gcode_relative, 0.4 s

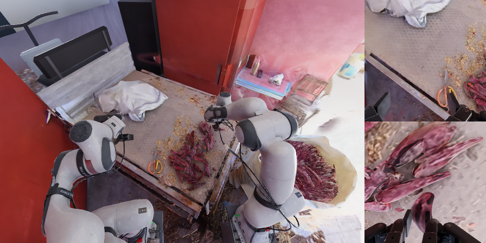R 608 -244 90, -1 0 -100, 85 -53 -1, 25. L 354 360 401, 49 0 -87, 0 -100 0, 89. Camera -114 67 1093, 63 -4 -78, -7 -100 -1

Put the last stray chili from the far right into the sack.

T1 G91 G1 X-13.5 Y-20.7 Z24.5 A0.0 B0.0 C-0.2 S25.4
